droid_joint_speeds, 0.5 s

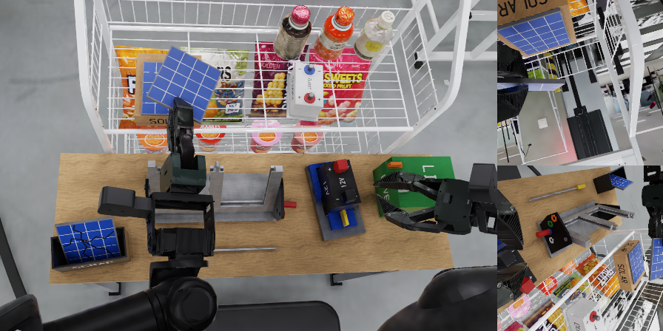R joints 30 -54 0 -131 -23 29 38, 329 -165 100, 32 72 -62, 91 -42 -1, 30. L joints 168 133 105 -118 104 -73 12, 482 211 149, 99 5 -12, 13 -28 95, 6. Camera 133 204 854, 31 -15 -94, -5 -99 14

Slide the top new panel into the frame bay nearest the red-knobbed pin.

[0.00, 0.00, 0.00, 0.00, 0.00, 0.00, 0.00, 0.66, -0.31, -0.50, -0.28, -0.11, 0.17, 0.54, -0.33, 1.00]
